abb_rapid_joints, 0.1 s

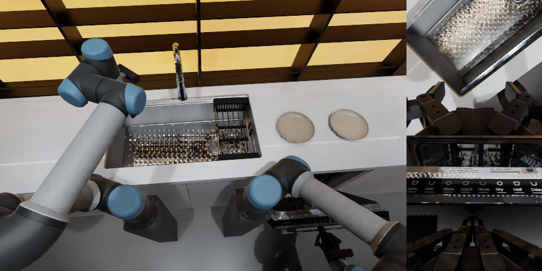R joints -329 -30 109 -103 -61 -168, -114 -612 -174, 94 0 -35, 0 -100 0, 1. L joints -204 -116 115 -88 -89 17, 334 256 316, -1 3 -100, -65 -76 -1, 85. Camera -197 -16 1027, 48 -3 -87, -7 -100 0
T_ROB_R: MoveAbsJ [-329.2,-30.4,109.3,-102.7,-61.4,-168.5], vmax, fine, tool0;
T_ROB_R: g_MoveTo 1.1;
T_ROB_L: MoveAbsJ [-203.9,-115.7,114.9,-88.3,-88.9,16.6], vmax, fine, tool0;
T_ROB_L: g_MoveTo 85.0;

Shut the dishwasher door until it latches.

T_ROB_R: MoveAbsJ [-328.1,-31.8,111.8,-103.6,-60.5,-167.9], vmax, fine, tool0;
T_ROB_R: g_MoveTo 0.0;
